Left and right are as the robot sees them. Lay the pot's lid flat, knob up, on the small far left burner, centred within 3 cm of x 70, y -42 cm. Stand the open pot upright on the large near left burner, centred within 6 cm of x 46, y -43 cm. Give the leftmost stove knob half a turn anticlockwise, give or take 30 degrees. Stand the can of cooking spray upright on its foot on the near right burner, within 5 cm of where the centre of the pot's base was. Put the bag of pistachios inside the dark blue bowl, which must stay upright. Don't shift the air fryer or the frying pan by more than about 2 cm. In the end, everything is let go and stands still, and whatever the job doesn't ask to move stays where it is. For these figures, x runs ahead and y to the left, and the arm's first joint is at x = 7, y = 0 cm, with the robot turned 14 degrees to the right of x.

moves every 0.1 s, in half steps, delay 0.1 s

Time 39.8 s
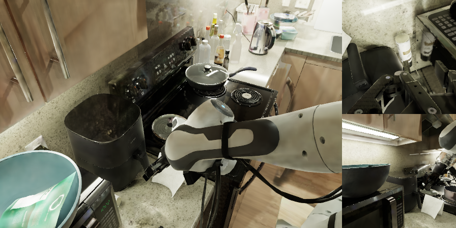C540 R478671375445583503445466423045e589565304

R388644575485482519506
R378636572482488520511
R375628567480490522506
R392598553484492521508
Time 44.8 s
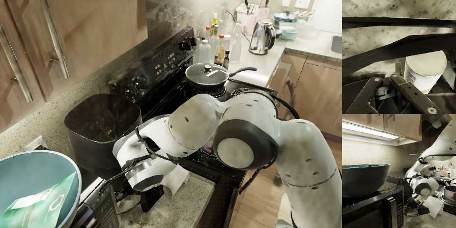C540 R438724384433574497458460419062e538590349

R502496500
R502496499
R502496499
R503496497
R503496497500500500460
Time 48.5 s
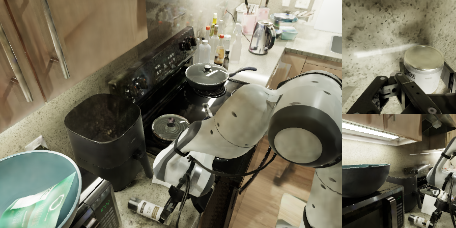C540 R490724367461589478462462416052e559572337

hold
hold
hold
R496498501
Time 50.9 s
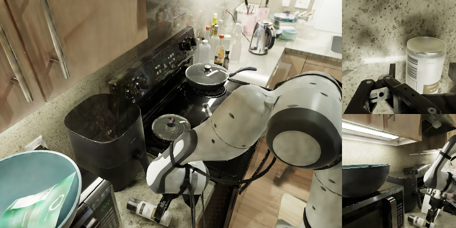C540 R487723369476595482462474411077e557572336

R446512517519502451500
R445516521519502451500
R441524528514504460500
R438532532512504470500
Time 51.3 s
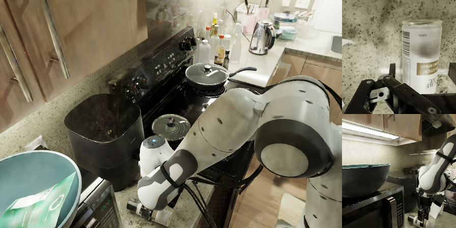C540 R480723371499600492460492409077e551575334

R443538529507504481500
R452538525503504486500
R469530515502504490500
R482520508502504492500
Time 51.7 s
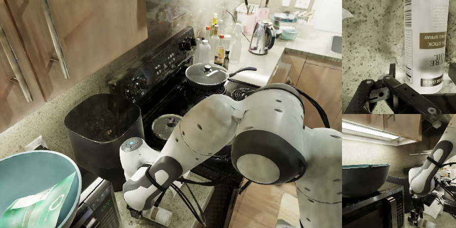C540 R472726375507600495459499409077e543580335

R490512499501504494500
R495506497
R496502493
R498502493
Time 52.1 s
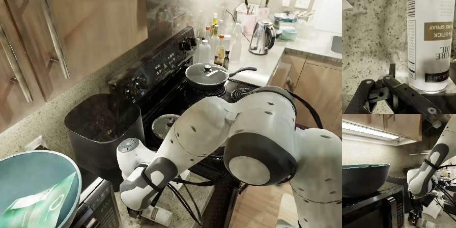C540 R471728377508600495459499409077e540582336

R498502493
R497504495
hold
hold
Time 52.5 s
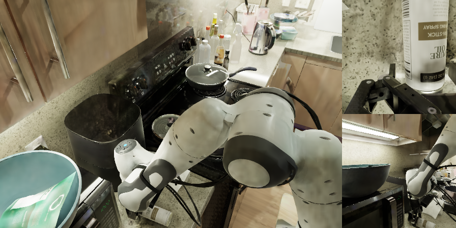C540 R470728376510599496458500409077e540583335

hold
hold
hold
hold
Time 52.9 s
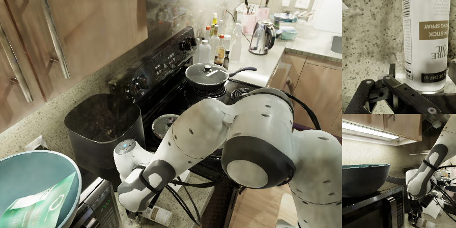C540 R470728376510599496457501410077e539583335

hold
R500498500500498500460
R500498500500498500460
R500498500500500500460
R500498498498500500460
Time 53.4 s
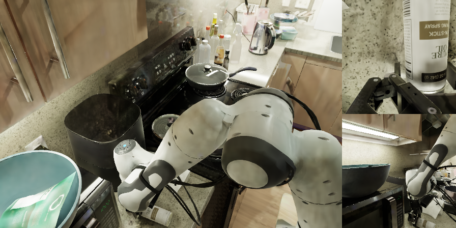C540 R470728376510599496458501409060e539583335

R505480497498500500460
R509462496500500502460
R517420496501500504460
R528380497500500506460
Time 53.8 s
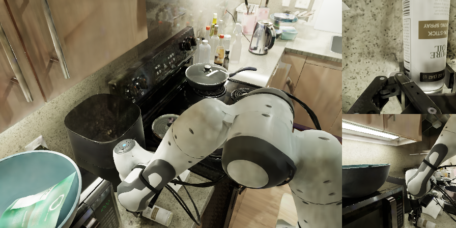C540 R471727376511599496458501409052e541582335

R544342505503502511490
R559320513506502516490
R571310522509504523490
R577308528512504528490
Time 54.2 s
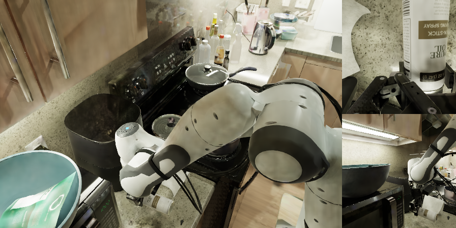C540 R472708379506600498458501409052e552574332

R585316540513504530490
R587324549513502530490
R591346571513502530490
R591364587515500531490
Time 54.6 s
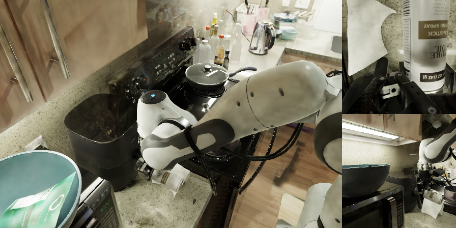C540 R481681389493600505454501411052e575565326

R591394612515500531490
R589418628517500529490
R581442643517502529490
R573458649517502529490
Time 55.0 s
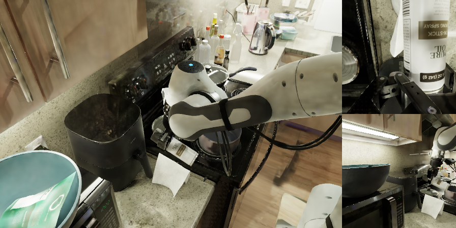C540 R495665407480597513451502413052e590563322

R566464653517502531490
R561464658517502531490
R559462666517502529490
R556464675518504527490
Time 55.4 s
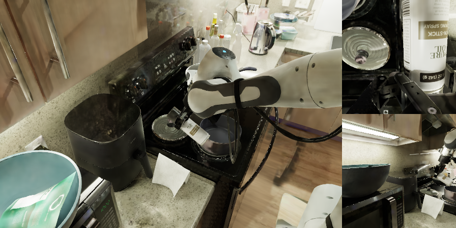C540 R507660430468593520448500415052e592564324

R555464681520504526490
R554466685523504524490
R553466687523506522490
R557468690524506520490
